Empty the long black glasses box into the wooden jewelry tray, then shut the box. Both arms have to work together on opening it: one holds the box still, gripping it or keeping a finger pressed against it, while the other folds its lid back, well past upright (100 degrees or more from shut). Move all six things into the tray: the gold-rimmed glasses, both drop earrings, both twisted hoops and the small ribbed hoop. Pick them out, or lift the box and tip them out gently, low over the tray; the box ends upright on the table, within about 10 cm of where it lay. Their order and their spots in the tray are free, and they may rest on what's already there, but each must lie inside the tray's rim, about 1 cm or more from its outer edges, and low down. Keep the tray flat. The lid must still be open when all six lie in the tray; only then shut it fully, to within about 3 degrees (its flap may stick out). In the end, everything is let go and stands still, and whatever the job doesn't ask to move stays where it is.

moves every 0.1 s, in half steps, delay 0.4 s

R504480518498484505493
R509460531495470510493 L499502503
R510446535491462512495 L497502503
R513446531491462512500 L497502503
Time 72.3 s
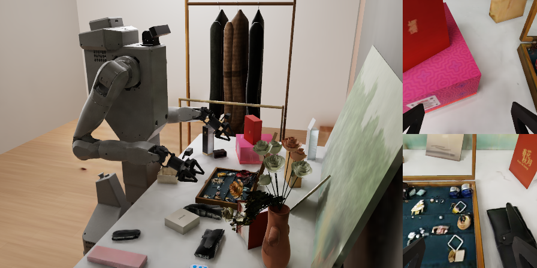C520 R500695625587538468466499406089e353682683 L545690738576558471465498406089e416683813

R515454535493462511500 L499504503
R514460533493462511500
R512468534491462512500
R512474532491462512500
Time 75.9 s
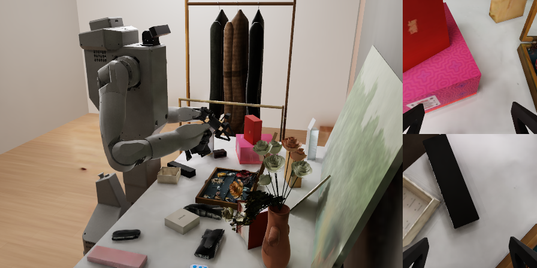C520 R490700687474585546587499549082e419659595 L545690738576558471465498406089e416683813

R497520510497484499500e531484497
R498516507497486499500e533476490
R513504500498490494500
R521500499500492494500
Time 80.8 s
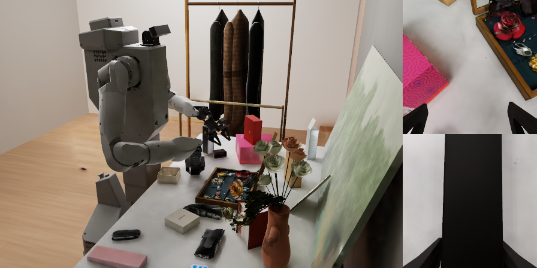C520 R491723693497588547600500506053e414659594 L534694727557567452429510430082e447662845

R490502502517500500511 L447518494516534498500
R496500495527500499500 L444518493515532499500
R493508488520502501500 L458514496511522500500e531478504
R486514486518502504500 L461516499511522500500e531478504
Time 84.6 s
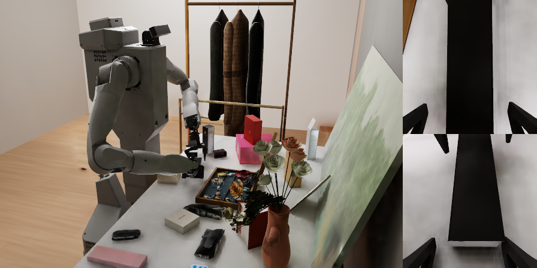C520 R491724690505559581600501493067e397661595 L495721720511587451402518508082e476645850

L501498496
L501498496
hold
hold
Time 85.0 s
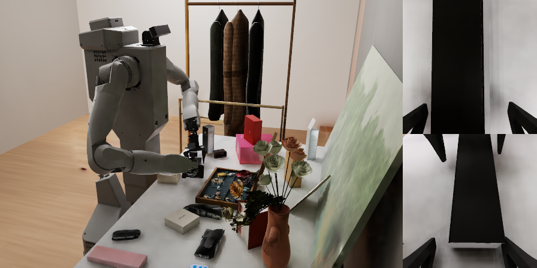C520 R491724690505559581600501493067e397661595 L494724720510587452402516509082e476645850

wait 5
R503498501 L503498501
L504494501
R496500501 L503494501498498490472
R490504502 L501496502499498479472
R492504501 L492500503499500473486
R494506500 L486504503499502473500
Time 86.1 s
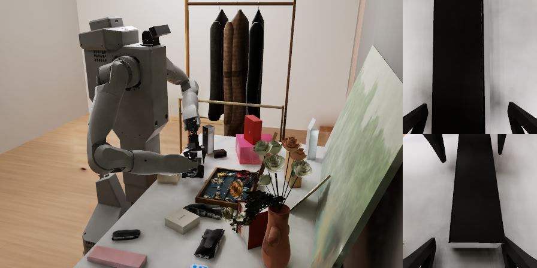C520 R491724690505559581600501493067e397661595 L494723720510587451402517509082e476645850

R494504502 L487504505500500500500
R496502501 L487504505504500528500
L486504507507500542500
R496500501 L498496505505500537500
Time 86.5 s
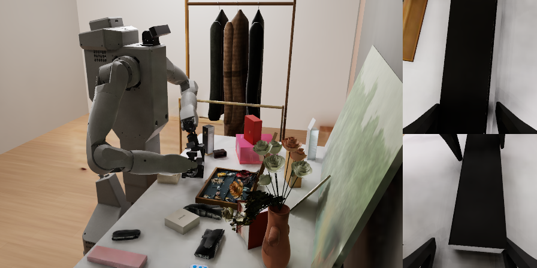C520 R491724690507559581600500492067e396661594 L497721719526582449406534507057e475645850

L500494506505500537500
L505492507504500535500
R500500500500500500495 L506492504504500535500
R502500499500500500495 L506492504504500535500e533488490
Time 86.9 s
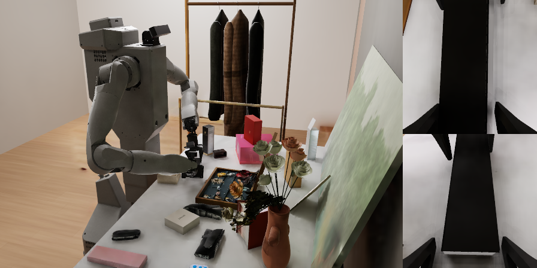C520 R490724690506559581600500492067e396661594 L493721719511586450402517508055e476645850

R506500500500500500488 L508494504503498520500e527488492
R509500501500500500491 L513494502
R508502499 L501500504502500493500
R506506500 L494504506502500487500
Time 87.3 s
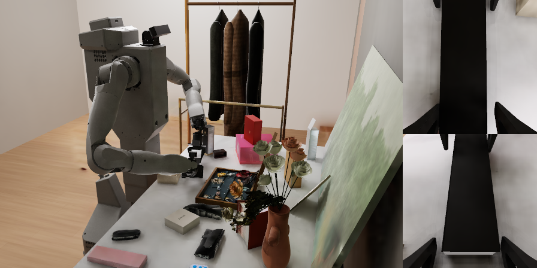C520 R490724690506559581600500492064e396661594 L492719719487587452401490509055e480644849

R506506498 L489506506501500485500
R506506498 L488508507501500485500
R505506496 L490506508502502493517e504490505
R505506496 L489506506502502499517e509490501
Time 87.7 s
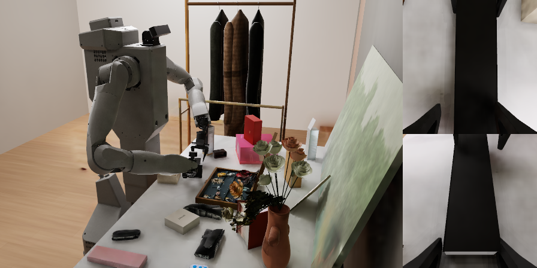C520 R491724690506558581600501492054e397661595 L496718718487587452401490508055e484642848

R507506495498502501460 L486516509502502493510
R507506495498502501460 L498516505500500477500
R505504496498502501460 L495518504499500473500
R503504497498500501460 L491520505499500473500
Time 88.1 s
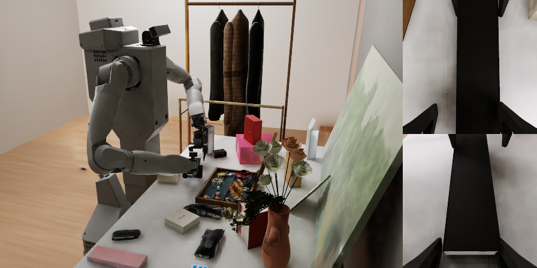C520 R491724691505558581600501493054e397662595 L495718718496587451400500508066e482642849

R503506497498500501460 L501512504499500481500
R503504497 L511502502500500489500
R503504497 L513492502500500494500
R503504497 L517480500500498494500
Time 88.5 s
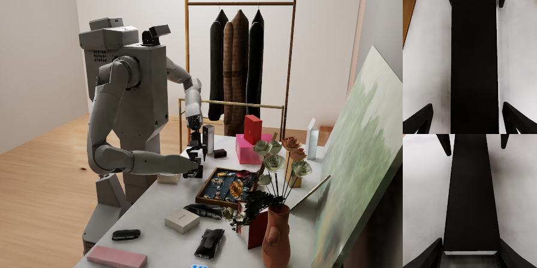C520 R491724690506558581600501492053e397662595 L496720719510586451402516508071e481642849

R501506497 L513474502
R501506497 L516470503e517480505
R499504498 L520466503502500499500e520476503
R499504498 L530458502502500499500
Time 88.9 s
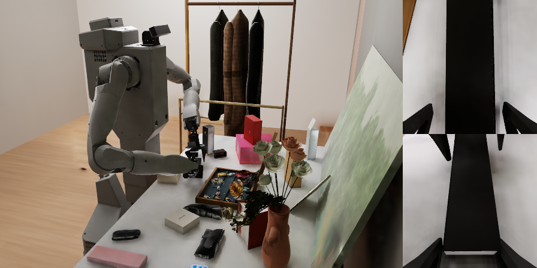C520 R492724690506558581600501492053e397662595 L496721719516585450403523508072e480642850

R499504498 L532460501
R499504496 L535464502
R499504498 L533476503501500496500
R497504499 L537480502500500489500
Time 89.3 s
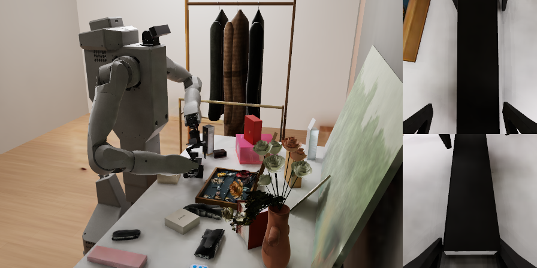C520 R492724690506558581600501492053e397662595 L498715719516585450403523508072e483639850

R499504498 L539490501502500487500
R497504499 L540494500500500487500
R497504499 L536500500500500494500
R499504498 L534508500
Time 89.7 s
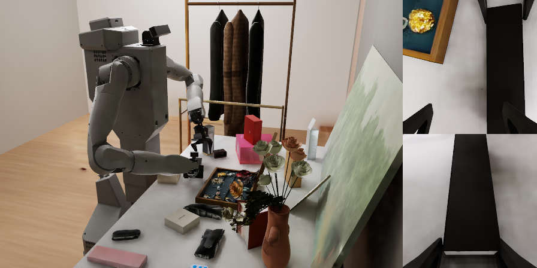C520 R492724690506558581600501492053e398662595 L506708718519584450404526508072e485637851

R499504498 L514486503
R497504497 L493468505
R497504499 L481464505
R497504499 L486480509
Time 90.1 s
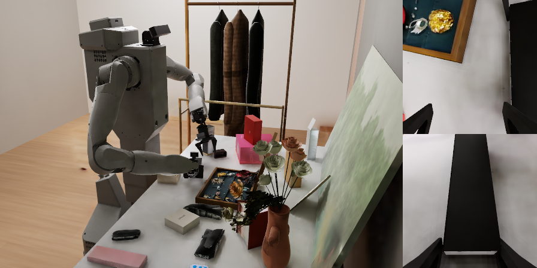C520 R492724690506558581600501492053e398662595 L513707718524583450406532508072e486636850

R499504498 L491484510e508480505
R499504498 L492486507e508480505
R499504498 L498480507
R497504499 L499482504
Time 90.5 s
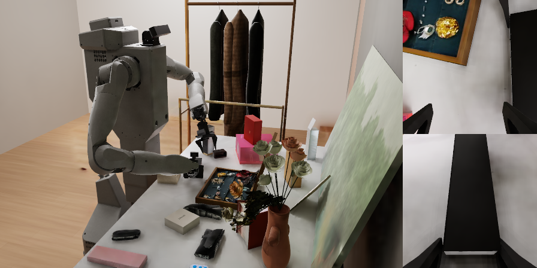C520 R492724690506558581600501492053e398662595 L512702718524582449406533508072e487634851

R499504498 L494488506
R499504498 L492490507
R497504499 L492492507
R499504498 L496496508
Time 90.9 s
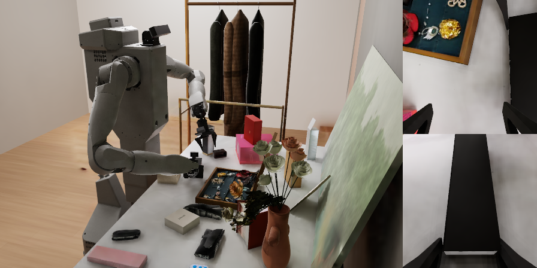C520 R492724690506558581600501492053e398662595 L512698718525582449406533508072e488631852

R497504499 L498500505
R499504498 L498502505
R499504498 L498502505
R499504498 L498502505
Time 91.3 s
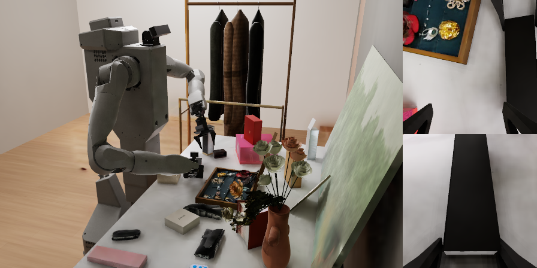C520 R492724690506558581600501492053e398662595 L510696719524583449406533508072e488630853

R497504499 L497502503
R499504498 L497502503
R497504499
R499504498
R499504498
R499504498
R497504499
R497504499
hold
R499502498499500498516 L477520500500500506510
R499502498499500498516 L454540497500498513510
R500500500500500500514 L443548495502500516506
R499492503 L436556493502502518500
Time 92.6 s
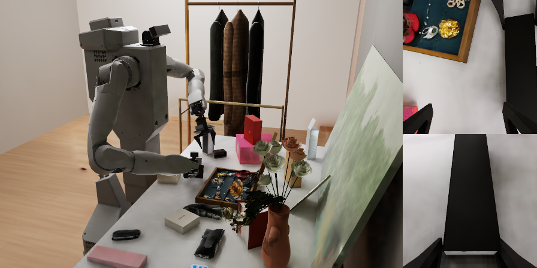C520 R492724690506558581600501492053e398662595 L510696720524583450406533508072e488630853

R499490503 L445556495502500516500
R499490503 L458546496500500513500
R499490496 L471544498498500507500
R495490493 L483542495499500504500
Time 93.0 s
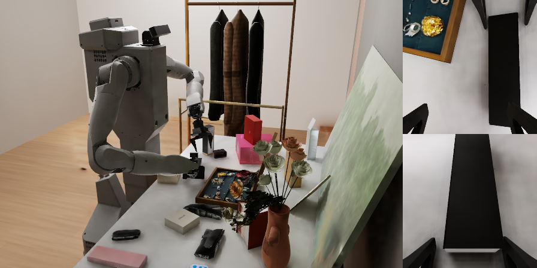C520 R492725690506559580600500493067e398662595 L503702719519585450404526508081e486633852

R497490492 L492534496e505508492
R497490499 L494528496e509506490
R499490504 L501524496
R502490506 L510516492
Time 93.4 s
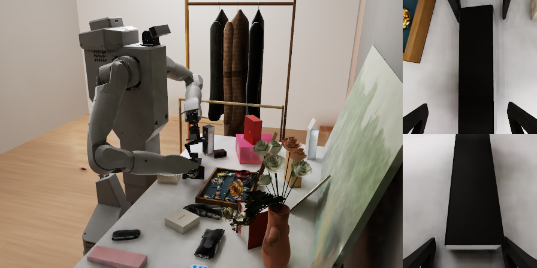C520 R491725689506560580600501492067e397661595 L496712719513586451402519507081e485637851

R502490506 L504518494
R501490504 L500516494
R501490504 L500514494
R502490506 L499516496
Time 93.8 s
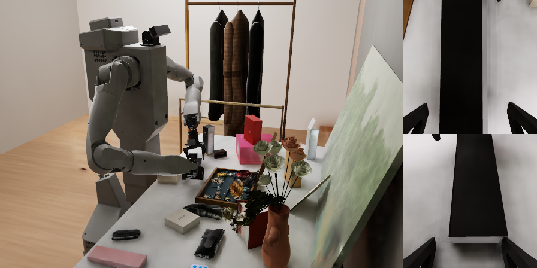C520 R491725688506560580600501492067e397661594 L494718720511587452402516508081e485638850

R502490506 L497516497
R502490506 L499512496
R501490504 L497506497
R501490504 L497502497e508496497
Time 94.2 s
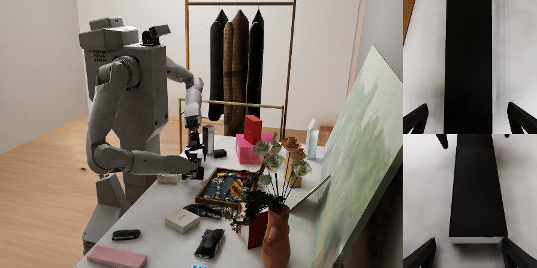C520 R491725688506560580600501492067e397661594 L495721719512587452402518507081e485640849

R501492504 L497502497e508494499
R501492504
R501492504 L508494493
R501494502 L507496495
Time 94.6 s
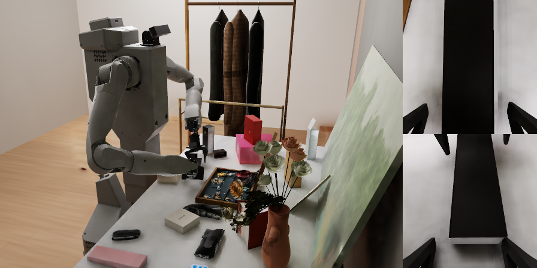C520 R491725688506560580600501492067e397661594 L495723719512587452402518507081e485640848

hold
hold
hold
hold
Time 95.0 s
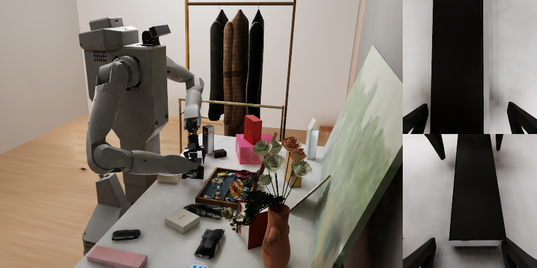C520 R491724688506559581600501492067e397661594 L494724719511587452402517508081e486640848

hold
hold
hold
hold
R498502501 L500498500
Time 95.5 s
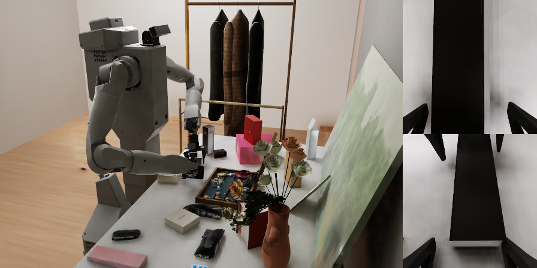C520 R491724688506559581600501492067e396661594 L494723719511587452402517508081e486640848

R496500501 L503496501
R494500500 L503496501498502490473
R494502500 L502496499496500478473
R496502499 L498496501496500472486
R496502501 L490500502498500471500
R496504501 L487500500500500500500
R496504501 L488500502504500528500
R496504501 L489500504504500541507
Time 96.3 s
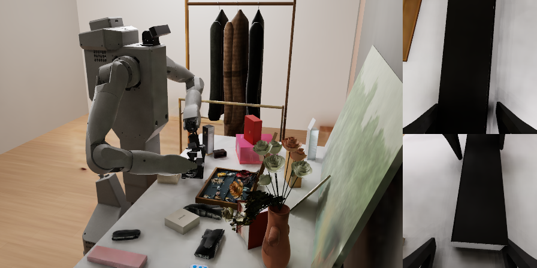C520 R491724688507558581600500492067e396660594 L497722719521584450405529507058e485640848

L503492503504500535500
L503488501504500535500
L504488501504500535500
L505490502502500535500
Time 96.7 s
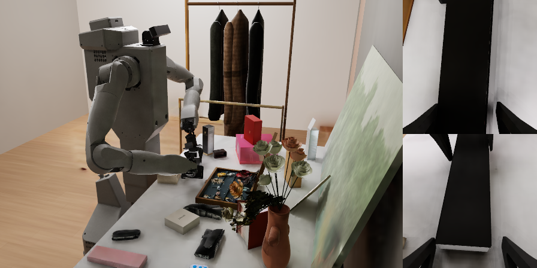C520 R490723688506558581600501492067e396660594 L493722719516585450403523508058e485640848

L507490502504498535500
L507494502503498520500e519488493
L506498500e513492495
L504500501
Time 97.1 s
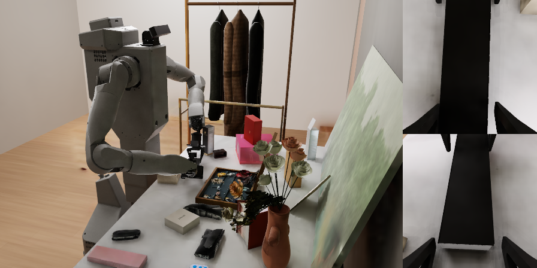C520 R490724688506558581600501492067e396660594 L492720719493587452400496509055e488638847

hold
hold
hold
R497500499 L496496499499506485515
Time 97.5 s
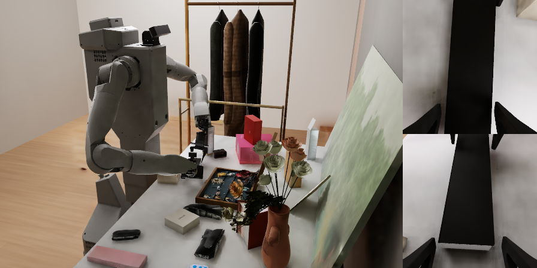C520 R490724688506558581600501492067e396660594 L494719719482587454402484508055e492636846

R495502498500504500500 L493492498497512469515
R491502499500506500500 L490494497496510465509
R489502498498506501500 L490504502496504465500
R489502498 L492510503496502465500
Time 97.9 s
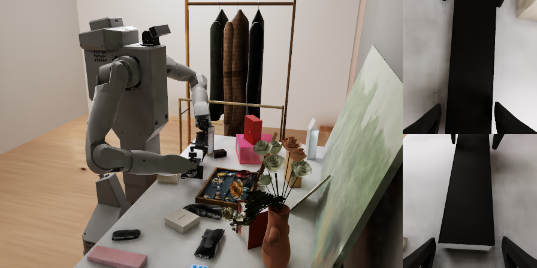C520 R490724689506558581600501492067e395660594 L495719719484587453401487508058e491636846

R492500496500504500500 L487514505497502467500
R497500497 L488514502494500466500
L489512500494500466500
L490512502498500482500
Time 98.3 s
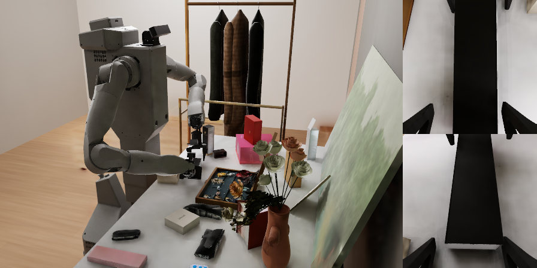C520 R488725689508559580599501489067e393660593 L495718718506587451402514513070e489636848

L491510499
L500506500
L504504499
L502504499
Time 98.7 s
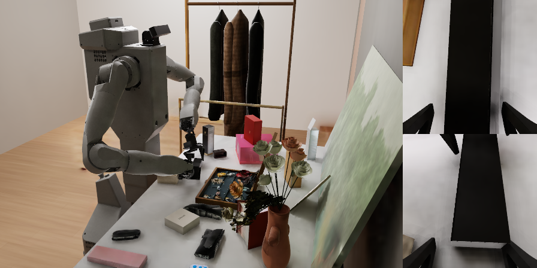C520 R487725688510559580599501488067e392660593 L494721719526581448408537512070e486638849

L501504497
L500506500
L502506499
L502504499
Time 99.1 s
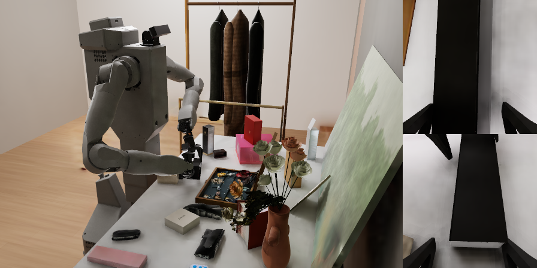C520 R487725688510559580599501487067e392660593 L493722719526581448408538512070e485640849

L501504497
hold
L500500500
hold
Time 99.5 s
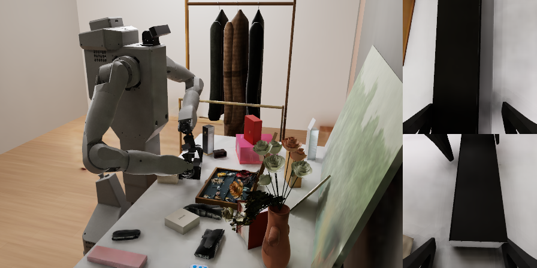C520 R487725688510559580599501487067e392660593 L493723719526581448408538512070e485640849

L501498502
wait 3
L504502499500502500485
L506502498500504500485
L506504498502504499492
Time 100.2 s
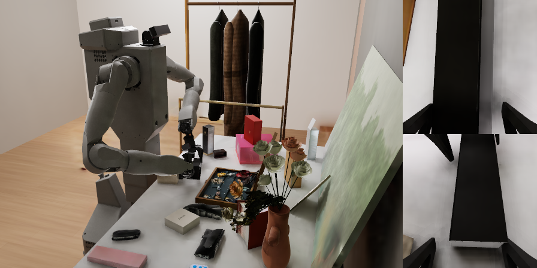C520 R487725688510559580599501487067e392660593 L493723719526581448408538512070e485640849

L506504500503504501500
L503504501504502516500
L499502503507502531500
L497500503507500538507
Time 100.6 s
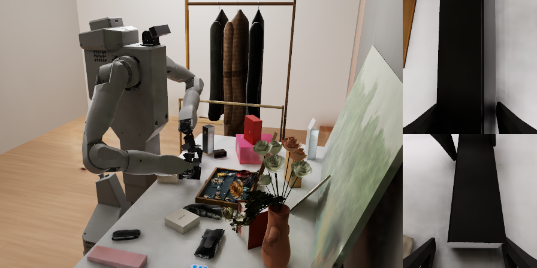C520 R487725688510559580599501487067e392660593 L493723718526581447408538513058e485640848

L498500505507500536500
L502498506509500535500
L500496506509500537500
L505496507509498535500
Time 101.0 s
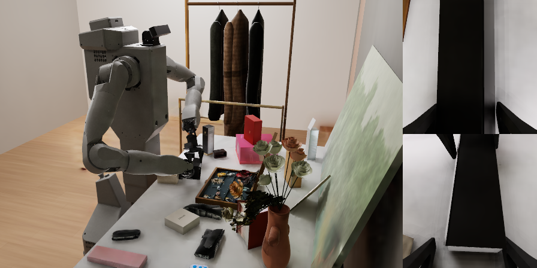C520 R487725688510559580599501487067e392660593 L493722718513584448404525516058e488638848

L506498506509498535500
L505502507508500521500
L504504505504500505500
L498506505
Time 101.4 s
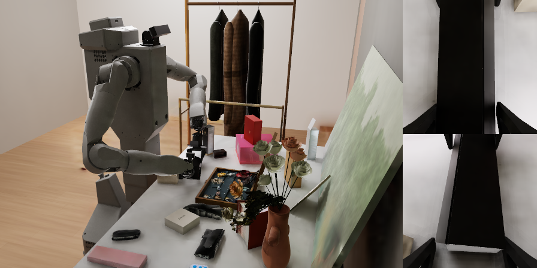C520 R487725688510559580599501487067e392660593 L493720718490587451401498517058e491636846

L496506506
L496506506
L498506505
L497506503
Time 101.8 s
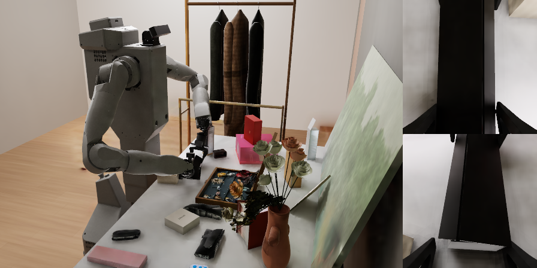C520 R487725688510559580599501487067e392660593 L494719718479586453403485517058e493636845

L495506504
L495506504
L498506505
L496506506
L495506504
L497506503
L497506503
L496506506
L498506505
L498506505
L495506504
L495506504
L498506505
L498506505
L496506506
L496506506
L495506504
L497506503
R501496497500504500493 L495506504
R501492496500508500493 L496506506
R503494497500506500489 L497506503
R502500499500500500493 L497504503
R502504499 L498504505502500493500
R500506500 L499506504501500485500
R499506503 L499508504499498481500
R501506502 L498506505498498484500
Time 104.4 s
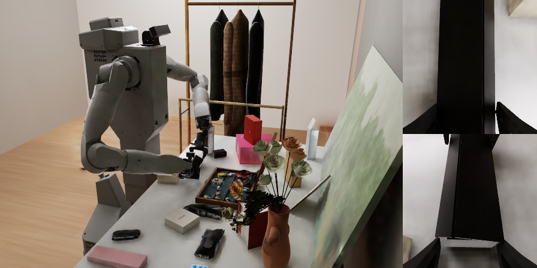C520 R488724687513559580599500483056e391659593 L493719718479586453403485517058e493636845

R501504502 L499504504501500491514e503492503
R501504502 L499504504501500497514e508490499
R501502502500500500460 L503504503500500487509
R501502502500500500460 L509502501497500474500
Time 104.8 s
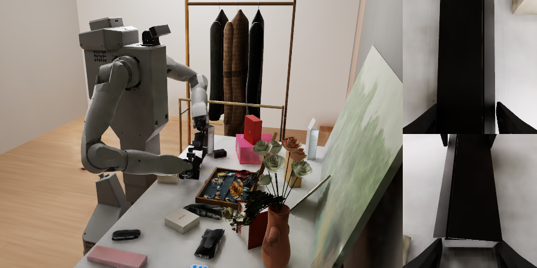C520 R488724687513559580599501483054e391659593 L493720718488587452402495517058e492636846

R500502500500500500460 L497506503496500472500
R496502501501498502460 L489508504497500474500
R499500503500498500460 L496506501498500482500
L508498499500500487500
